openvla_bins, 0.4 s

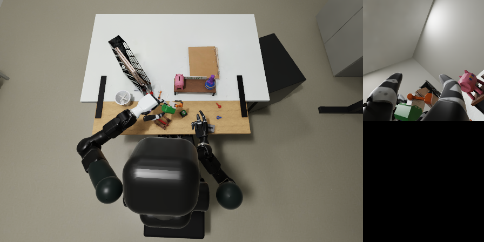R 93 -44 997, -31 -91 -26, 34 -36 87, 51, tips 10 33 211, 15 98 204, -3 55 138, -25 64 135, -47 75 136. L -87 -68 990, 89 20 40, 31 -92 -23, 39, tips 7 45 188, 16 137 186, 25 88 133, 47 96 126, 69 107 120. Camera 1120, 1 -32 -95

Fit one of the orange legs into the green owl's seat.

133 126 114 153 225 147 154 128 128 128 128 128 128 128 128 128 128 128 128 128 128 128 138 71 95 183 100 54 0 128 128 128 128 128 128 128 128 128 128 128 128 128 128 128
